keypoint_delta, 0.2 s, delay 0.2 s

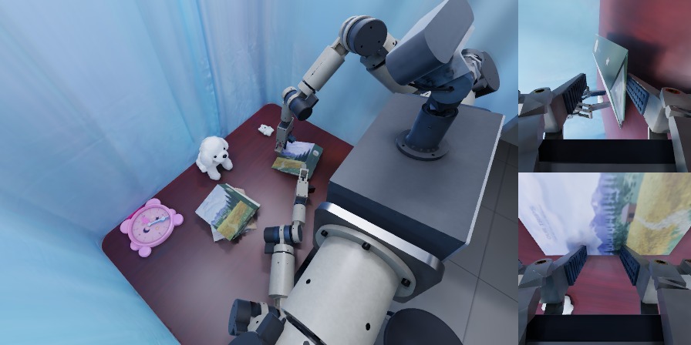R 108 801 659, 0 100 0, -45 0 -89, 46. L 186 773 522, 20 25 95, -5 97 -24, 52. Camera 821, 0 83 56, 100 0 0

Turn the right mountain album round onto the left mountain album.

R501501501497500496501500504 L500500500500495501500504499
